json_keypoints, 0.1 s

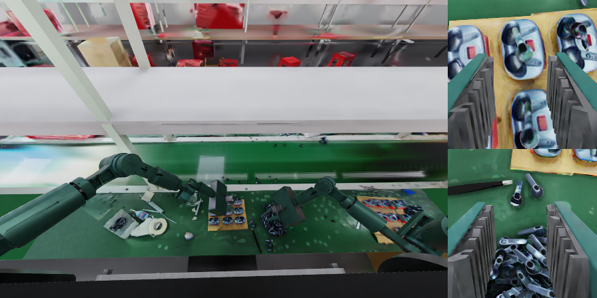R 288 -235 141, -7 49 -87, 99 14 0, 25. L 360 -54 92, -4 -58 -81, -100 6 1, 25. Base. Camera 60 0 930, 64 -2 -76, -2 -100 1
{"right": {"points": [296.4, -294.4, 245.3, 265.8, -238.4, 141.3, 310.0, -232.0, 141.3]}, "left": {"points": [365.0, 16.0, 189.3, 337.3, -52.3, 92.0, 382.4, -54.8, 91.3]}, "base": [0.0, 0.0, 0.000]}

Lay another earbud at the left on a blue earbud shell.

{"right": {"points": [296.2, -294.5, 245.4, 265.3, -238.7, 141.3, 310.2, -232.2, 141.3]}, "left": {"points": [374.9, 15.2, 199.0, 344.9, -57.8, 105.8, 390.1, -61.6, 105.3]}}
